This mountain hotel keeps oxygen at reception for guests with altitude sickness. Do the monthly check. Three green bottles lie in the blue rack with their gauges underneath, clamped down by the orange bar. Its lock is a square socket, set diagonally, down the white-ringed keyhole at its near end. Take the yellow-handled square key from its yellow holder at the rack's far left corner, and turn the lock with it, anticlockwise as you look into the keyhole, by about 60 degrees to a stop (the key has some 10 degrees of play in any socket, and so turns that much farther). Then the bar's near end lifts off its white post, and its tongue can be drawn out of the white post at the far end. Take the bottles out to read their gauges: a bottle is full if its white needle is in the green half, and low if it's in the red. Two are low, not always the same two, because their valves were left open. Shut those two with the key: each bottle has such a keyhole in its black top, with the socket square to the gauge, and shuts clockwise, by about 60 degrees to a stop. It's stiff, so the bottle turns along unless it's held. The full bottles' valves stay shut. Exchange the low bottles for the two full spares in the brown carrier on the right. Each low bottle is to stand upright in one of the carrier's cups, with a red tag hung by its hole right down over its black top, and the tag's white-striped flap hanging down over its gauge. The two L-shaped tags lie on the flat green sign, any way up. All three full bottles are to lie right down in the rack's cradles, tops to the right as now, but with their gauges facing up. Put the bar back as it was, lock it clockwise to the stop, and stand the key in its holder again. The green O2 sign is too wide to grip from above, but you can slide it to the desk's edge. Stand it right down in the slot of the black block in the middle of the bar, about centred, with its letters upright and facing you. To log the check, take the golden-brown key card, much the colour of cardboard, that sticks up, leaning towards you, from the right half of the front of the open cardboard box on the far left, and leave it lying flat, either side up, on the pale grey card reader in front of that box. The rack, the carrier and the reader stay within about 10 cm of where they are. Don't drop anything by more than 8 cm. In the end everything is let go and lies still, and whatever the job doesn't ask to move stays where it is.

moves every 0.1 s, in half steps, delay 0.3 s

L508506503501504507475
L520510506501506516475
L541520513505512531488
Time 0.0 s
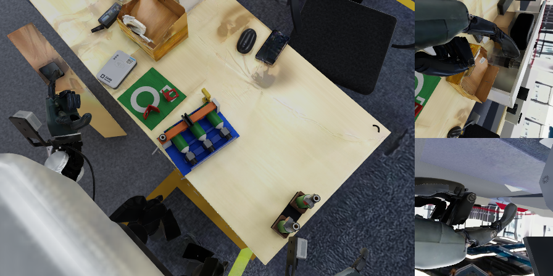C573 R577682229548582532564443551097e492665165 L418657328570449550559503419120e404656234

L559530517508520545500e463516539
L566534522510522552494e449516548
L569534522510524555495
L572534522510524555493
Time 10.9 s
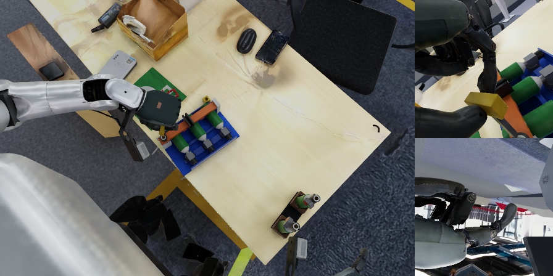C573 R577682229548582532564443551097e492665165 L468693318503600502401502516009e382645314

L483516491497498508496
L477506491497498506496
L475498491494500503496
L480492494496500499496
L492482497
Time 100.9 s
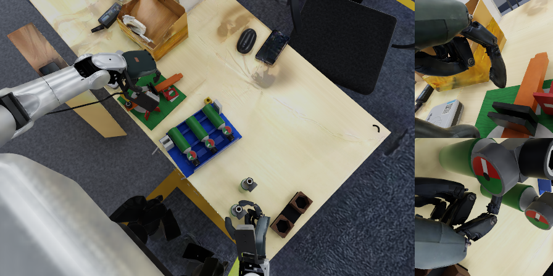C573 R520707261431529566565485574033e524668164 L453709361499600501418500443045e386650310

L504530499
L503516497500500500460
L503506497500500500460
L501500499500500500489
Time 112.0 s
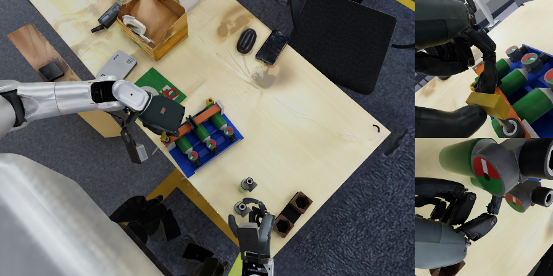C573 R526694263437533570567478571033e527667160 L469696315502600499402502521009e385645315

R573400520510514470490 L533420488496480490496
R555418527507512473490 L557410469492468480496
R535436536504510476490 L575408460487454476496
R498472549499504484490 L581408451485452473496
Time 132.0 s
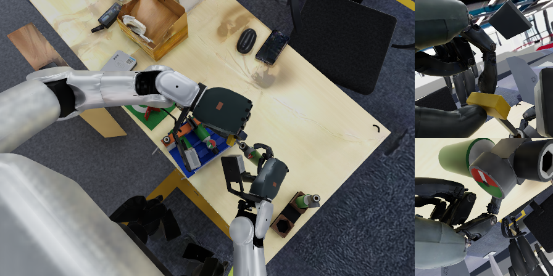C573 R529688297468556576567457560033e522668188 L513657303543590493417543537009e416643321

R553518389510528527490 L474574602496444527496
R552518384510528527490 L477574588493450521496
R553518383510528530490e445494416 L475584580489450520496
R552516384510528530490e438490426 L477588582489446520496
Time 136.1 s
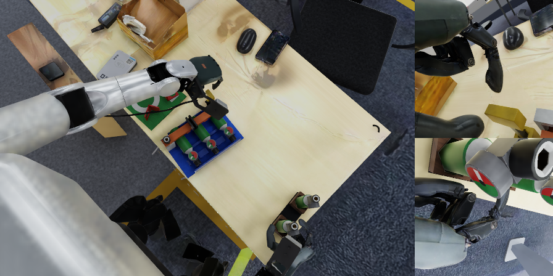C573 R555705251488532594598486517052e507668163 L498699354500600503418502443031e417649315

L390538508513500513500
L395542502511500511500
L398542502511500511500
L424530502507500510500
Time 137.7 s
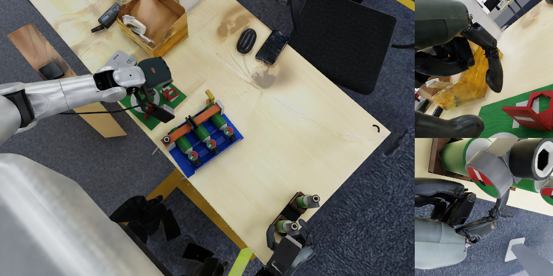C573 R555705251488532594598486517052e507668163 L461709358487597520417500445031e389648314

L510538501
L504530499
L503516497499500499470
L503506497499500499470
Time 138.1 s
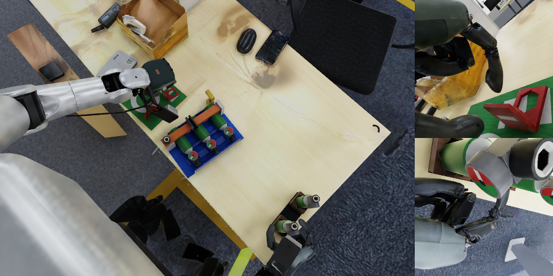C573 R555705251488532594598486517052e507668163 L463716359487597520417500445031e394650313

hold
hold
L503502497
L503502497
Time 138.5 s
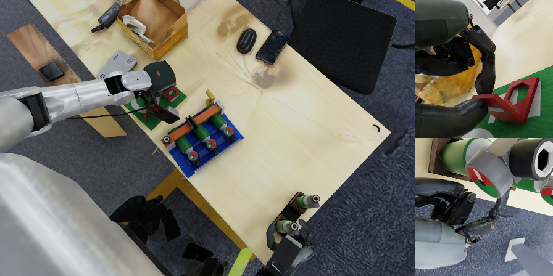C573 R555705251488532594598486517052e507668163 L463718359487597520417500444001e395650313

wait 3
R502490484 L499486499
R504482470 L499470499
R503466458500498497500 L503448500500500497500
R500450458501494496500 L506436497499500493500
R490426499504484487500 L527436470490500473500
R483408539506474480500 L548440447481500455500
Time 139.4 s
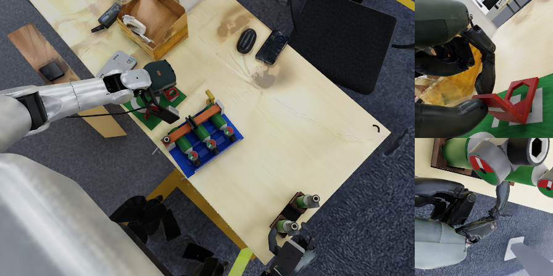C573 R556699246487530594597485518053e508667158 L465710358489598517417501445001e392650313

R483396562510470476500 L557444433475500449500
R488394565511472475500 L558444431475500446500
R478404569510470476500 L558446431475500446500
R470414575510468479500 L557446430475500446500
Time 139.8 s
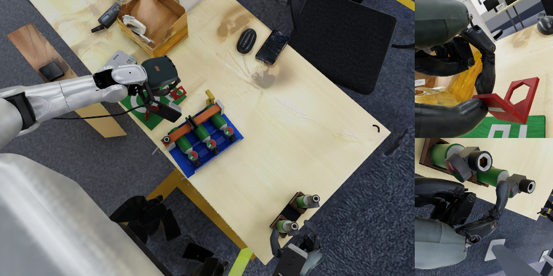C573 R552683252476529593591474532053e511666155 L473699349516598505419517443001e388650310

R458434583510464482505 L560444430474500445500
R448446587511462483505 L560446430472500446500
R439458594511460486507 L561446431475500446500e536538434
R434464599510458487506 L563444430475500446500e546538430
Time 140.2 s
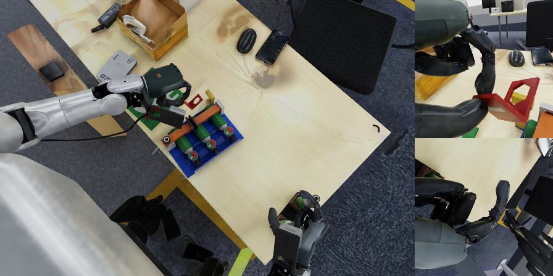C573 R544667267458528586576459551054e521668163 L486687334555583488430537439001e389656301

R436466597510460487506 L561446431472498446500
R437464596511462489505 L561446431472500446500
R454472570509472492505 L558450434475500449500
R471476548506482494500 L557452435476500453500
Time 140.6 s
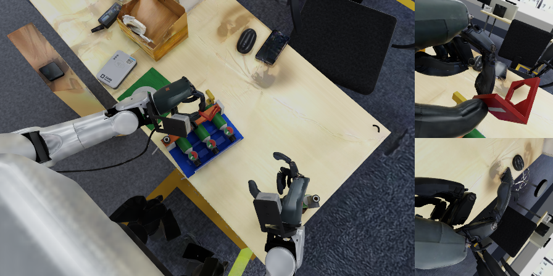C573 R530662286436528571554450568059e529668179 L499675320582551475448550430001e398662289

R487488524503492497500 L544464454483500466500
R497492508 L530478471489500477500
Re511498500 L513490487493500490500
Re510498499 L504498496
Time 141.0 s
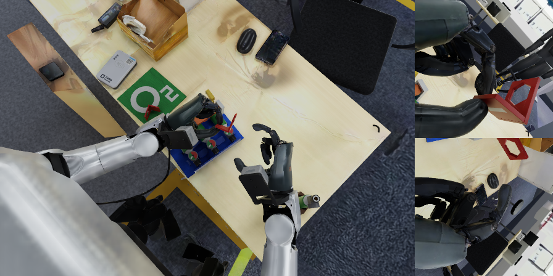C573 R523658297427528562541445573061e533666191 L510665308594516469465552422001e408666278

R504502499
hold
hold
hold
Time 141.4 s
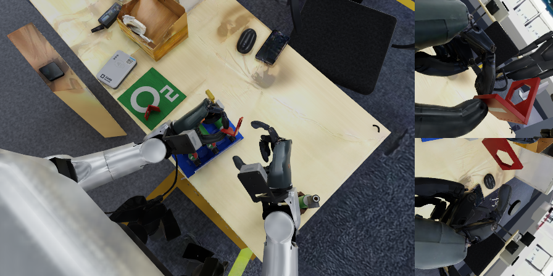C573 R523657297427528562541445573061e534665193 L512664306594511469468552421001e412666276

R494498514
R491496528
R483494539500498500500
R476496544
R473496535
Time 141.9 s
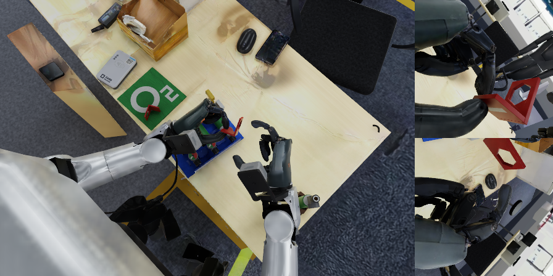C573 R522658299427528562541446573061e533665195 L512664306594511469467551421001e412666276

R474498525
R484498513501500501460e507494513
R494496506501500501460e513496504
R507496501500502497460
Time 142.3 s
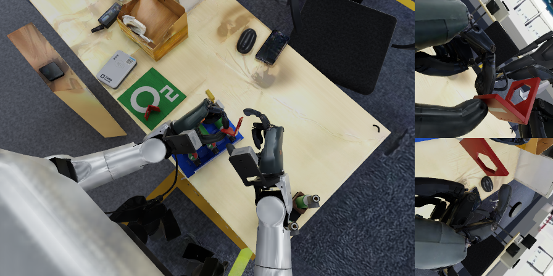C573 R518659306426529561541446574061e532663201 L512664306594511469467551421001e412666276

R507498501500502500463
R507498501500502500463
R506498500500500500463
R506498500
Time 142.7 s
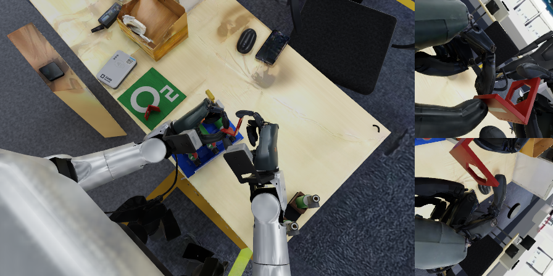C573 R516659306426528561540446574041e532663202 L512664306594511469467551421001e412666276

R506498500
R504498501
R504498501
R504498501
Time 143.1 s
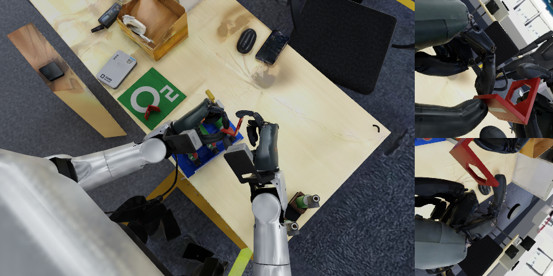C573 R516659306425528560540446574041e532663202 L512664306594511468467551421001e412666276

R504498501
R504498501
R504498501
R504498501
R504500501
R504500501
R504498501
R504498501
R504500501 L500500500500500500528
R504500501 L500500500500500500528
L500500500500500500517
R496500499 L500500500500500500505
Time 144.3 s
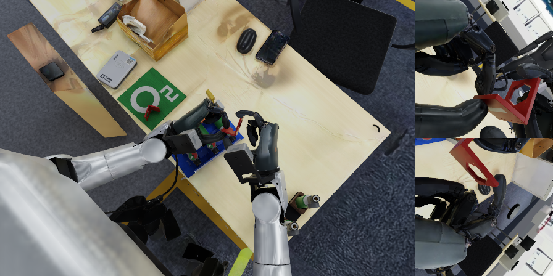C573 R516658306426528561541446574041e532663202 L512664306594511468467551421008e412666276

hold
hold
hold
R509500486497500491490 L483498506
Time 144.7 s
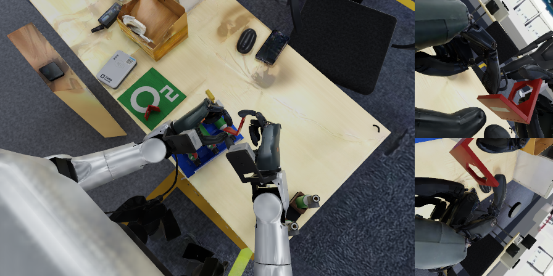C573 R517658306426529561540446574041e535663200 L511664306594511468467551421021e410666276

R519500473493498484490 L469496511
R546506444482496467490 L448502521507500504505
R566508418475496452490 L431504526510502507505
R583506404472496443490 L430526535527508521508
R584506400471494442490 L437544539542512534507
R587506403472494440490 L442550546548512537509
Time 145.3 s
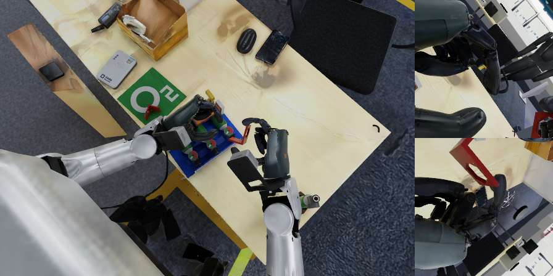C573 R524658296433550554527448581041e543661192 L502664310594514468466554423022e403665279

R588508404471496439490 L445550546549514536508
R590520417472498438490 L443550545548514537509
R591530430474500439490e563438450 L445552543548514537508
R591548450475504440490 L446552542549516539509
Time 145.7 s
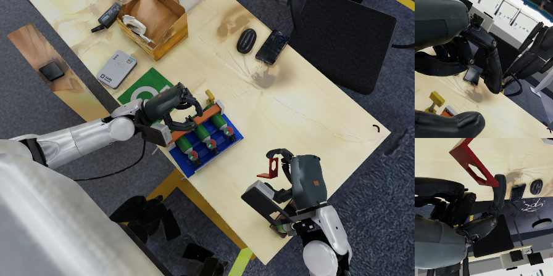C573 R539660276458583536503461592041e560654178 L490674318583548470444564447028e391661290

R596560467479508439490 L445552543549514539507e466456559
R591572478481510440490 L445550543548514537509e469456554
R588578484479510442490 L443552545548514537508
R555566496488506465490 L445550543548514537509
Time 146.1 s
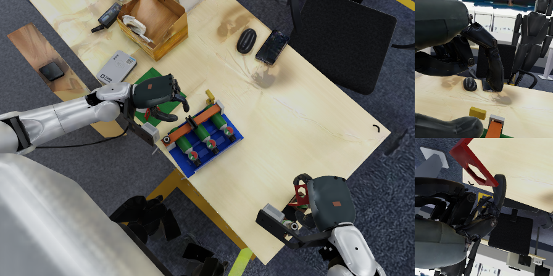C573 R556671265500598520491480598041e570645170 L478684326563576485423559477035e383653301

R527554507496502484490 L445550543548514537508
R506538511 L445550543548514537509
R498524513 L445550543548512537508
R496512507 L447548541546512536509
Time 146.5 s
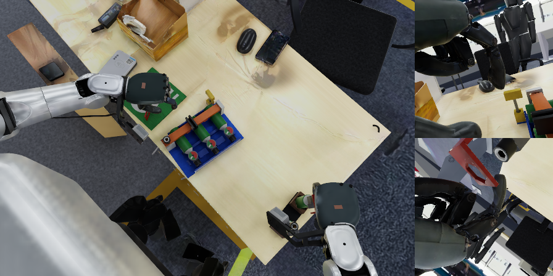C573 R569685264529595510491493599041e571644171 L466695335539591511408539505042e378646309

R496504504 L450546538542512534508
L463534528530508524507e500478525
L479520518518506516506e503476525
L489508511511504509505
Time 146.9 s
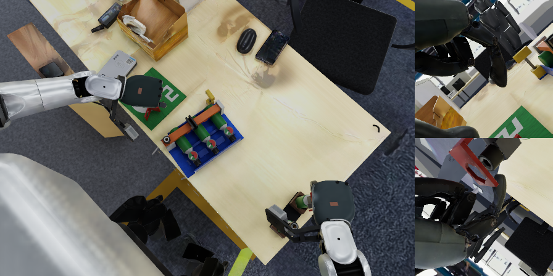C573 R569688265529595509491493599041e570645173 L455706343517590540403508522049e376642313

L497502506
hold
hold
hold
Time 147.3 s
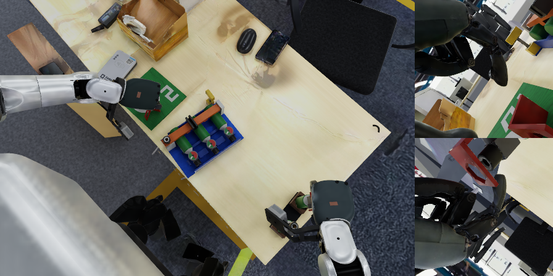C573 R569688265529595509491493599041e570645173 L453708345512587547403500525050e376640315

R496504499 L506508500500494500500
R493508496 L513516499500488500500
R494508497 L518532496499486499500
R499506499 L518544496499486499500e531516503
R500508500 L510538496500492500500e528506512
R500512500 L506528500
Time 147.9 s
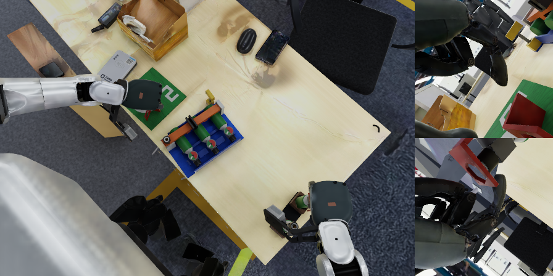C573 R568690265529595509491493599041e570646172 L454712346509587548402500518050e378641315

R500514500 L504514501500500500460
R500514500 L501504499499500501460
R497516497 L501500501500500500470e506486517
R496518496 L501500499499500499470e506484520
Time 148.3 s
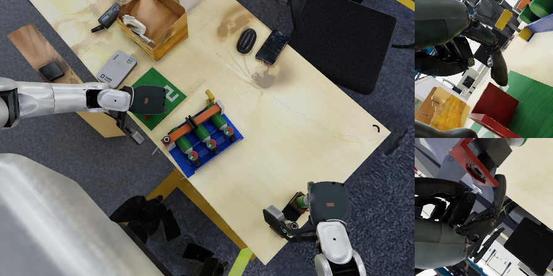C573 R568691265529595510491492599041e569646173 L456718345507587548401500515035e382643316

R497512497497500500467 L500498503500500500470
R499510496496500501467
R499510493496500501467
R499510493
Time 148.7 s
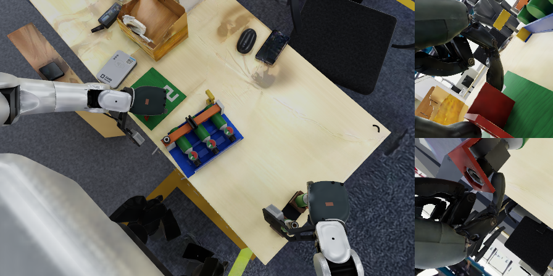C573 R568692266530595511491491599036e569647173 L456718345507587548401500514035e383642317

R499510493
R499510493
R499510493
R499510493
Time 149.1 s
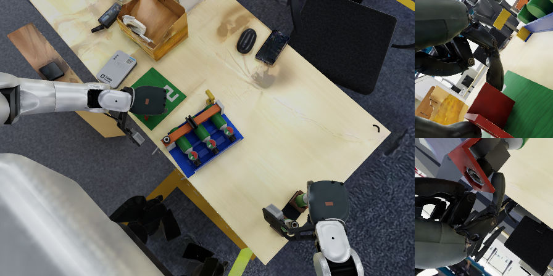C573 R568692266530595511491491599036e569647173 L456718345507588548401500514035e383642317

R499510493
R499510493
R499510493
R499510493
R499510493
R500502494491498503490
R500494494486496503490
R503490497482494504490
R504488501482492504490
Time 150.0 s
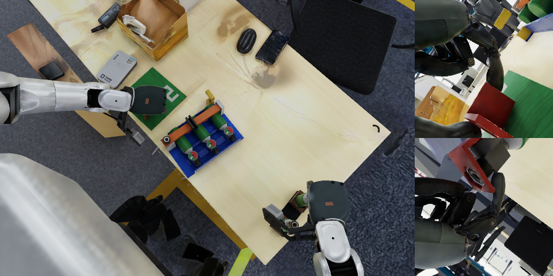C573 R568692266529595510491493599036e569646174 L456718345507588548401500514035e383642318

R507490504490496501490
R504492504
R500496503
hold
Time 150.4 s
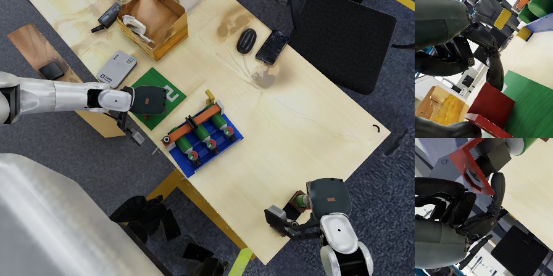C573 R569691265526597499487504599035e571644176 L456718345507588548401500514035e383642318

R501496501
R501496501
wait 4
R506502500499498499490
R511504500494494497490
R508506500496496499490
R506504503
R500510500
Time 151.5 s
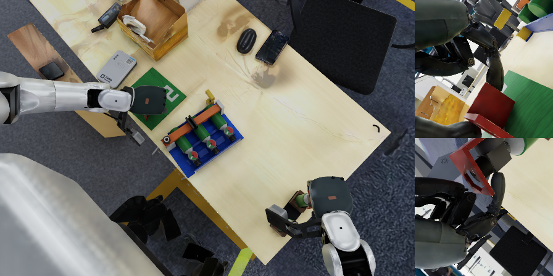C573 R569691265526596498485506599035e572643177 L456718345507588548401500514035e383642318

R499514499
R499518496
R497522494
R496526493
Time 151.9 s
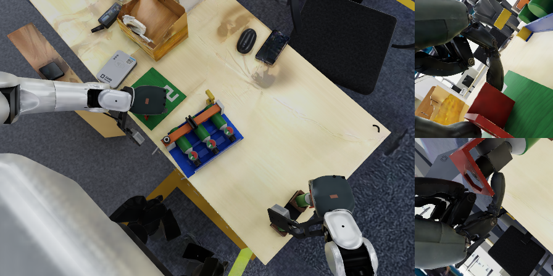C573 R570691266527596499485505599035e572643178 L456718345507588548401500514035e383642318

R496530490
R494528486493500501490
R494528483491500503490
R494528483491500503490
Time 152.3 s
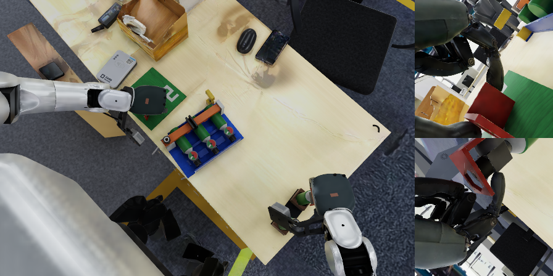C573 R571691268528596502484502599035e572643179 L456718345507588548401500514035e383642318

R494528483490500501490
R494528483490500501490
R494528483490500501490
R493528482490500501490
R494528480490500501490
R494528480491500503490
R494528480491500503490
R493528482490500501490
R493528482490500501490
R494528480490500501490
R497520486493500501490
R497512491496500501490
R499504496497500500490
R500494500500500500490
R500484500
R500476500
R503466500
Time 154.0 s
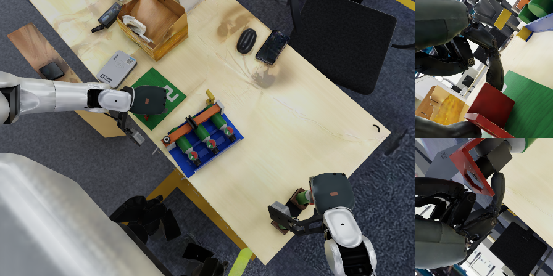C573 R570691268527596502484503599035e572643179 L456718345507588548401500514035e383642318

R503460500
R486452503499494499490
R467450504494488497490
R438470514492474497490
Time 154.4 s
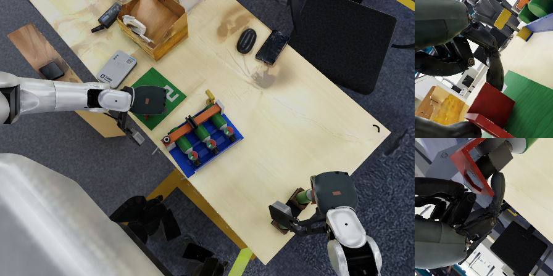C573 R570685268527596502484503599035e573641180 L456718345507588548401500514035e383642318

R412492525489462497490
R418526533492460497490
R437550539496464496490
R443576539496466496490
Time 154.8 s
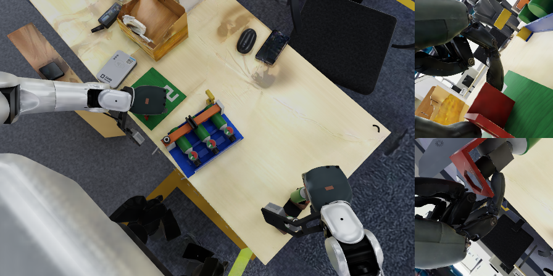C573 R558680269529596499468511594035e574639185 L456718345507588548401500514035e383642318

R440584542497464497490
R439590543496464499490e444536560
R433612532490462499490e429544562
R431634512487470501467
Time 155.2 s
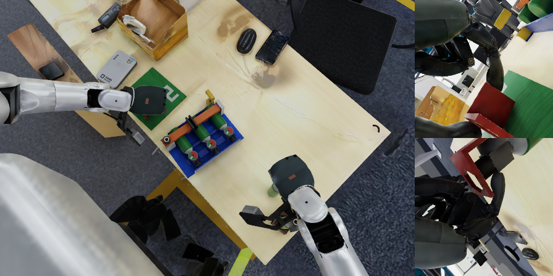C573 R547692278532595507445513582035e571640195 L456718345507588548401500514035e383642318

R500500500500500500492
R500500500500500500492
R523520506504494493492
R500532494493498499492
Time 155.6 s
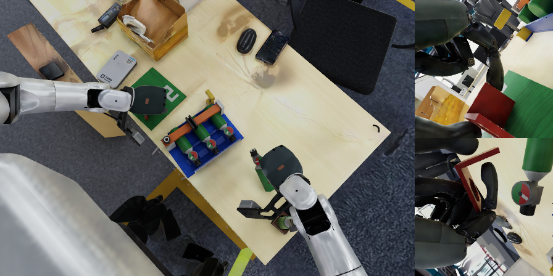C573 R542693282530595509439512578011e568640201 L456718345507588548401500514035e383642318

R496502501
R499504499
hold
hold
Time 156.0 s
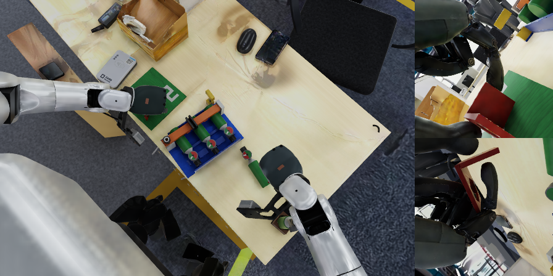C573 R546695283533594511438513577011e568641201 L456718345507588548401500514035e383642318

hold
hold
hold
hold
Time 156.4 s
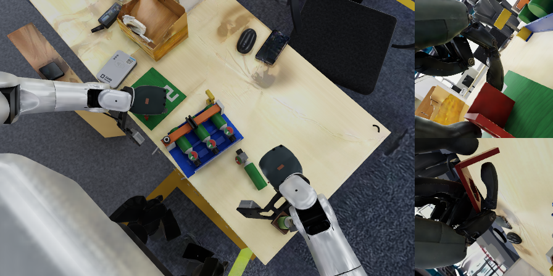C573 R546695282533594511438513577011e568641201 L456718345507588548401500514035e383642318

hold
R506504509501496496492
R514510517501490490492
R521508527503488486492
R522508531504488484492e481506524
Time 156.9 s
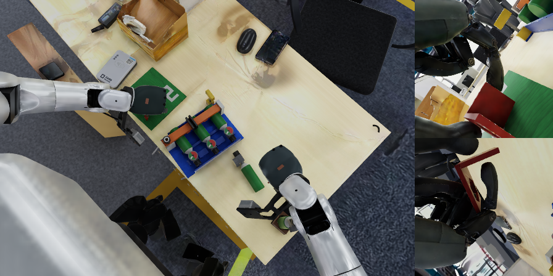C573 R546696283534593511437514576011e567640202 L456718345507588548401500514035e383642318

R521508533504488484492e479508524
R513518527500488486492
R514518526502488487492
R517512528503488489492
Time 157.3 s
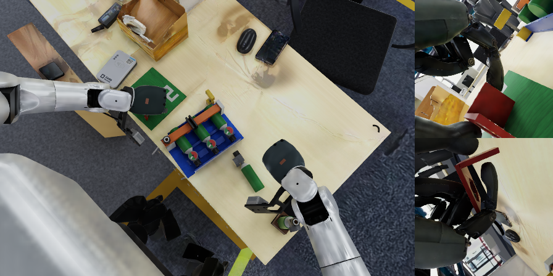C573 R551698288543589517432520570011e565640206 L456718345507588548401500514035e383642318

R513524518500492492492
R506534514500496494492
R499542507
R493548501
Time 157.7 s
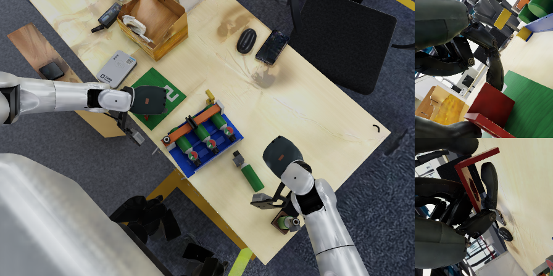C573 R555703293549585520429526565011e561640211 L456718345507588548401500514035e383642318

R494550500
R494550500
R493538499
R492528500
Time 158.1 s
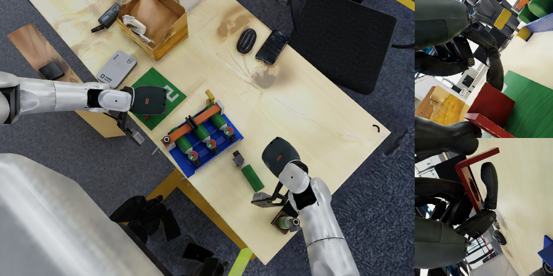C573 R555712293550584521428527564011e556642215 L456718345507588548401500514035e383642318

R496520501
R496516501
R493508501501500501514
R491504503501500501506
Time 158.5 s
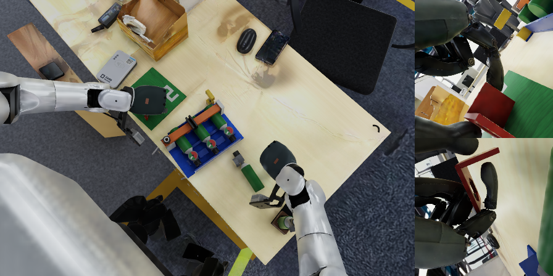C573 R555719293550584521428527565011e550644218 L456718345507588548401500514035e383642318

R493500504500500500517
R493500504500500500514
R493500504500500500522
R496500504500500500518
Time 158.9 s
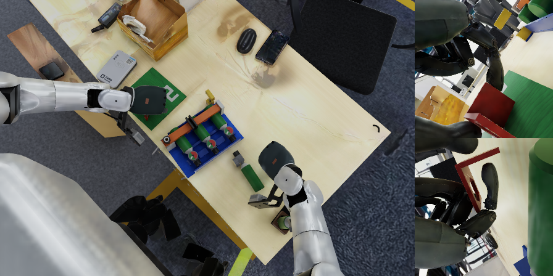C573 R554720294549584521428526564017e548644220 L456718345507588548401500514035e383642318

R496498504501500499524
R496498504501500499518
R496500504500500500524
R497500503500500500518
